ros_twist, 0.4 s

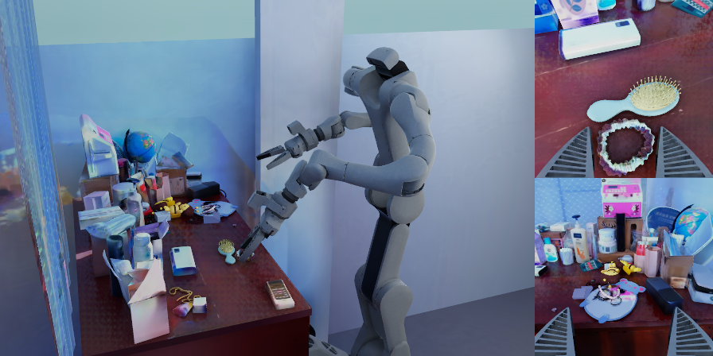R 356 -263 167, 93 -1 -37, -2 -100 -1, 118. L 584 181 20, 55 -20 -81, -36 -93 -1, 81. Camera 1048 1688 853, -32 -88 -34, -94 34 0

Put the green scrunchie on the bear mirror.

right_twist: {linear: {x: 0.000, y: 0.000, z: 0.000}, angular: {x: 0.00, y: 0.00, z: 0.00}}
right_gripper: {position: 0.118}
left_twist: {linear: {x: 0.000, y: 0.000, z: 0.001}, angular: {x: 0.00, y: 0.00, z: -0.01}}
left_gripper: {position: 0.055}
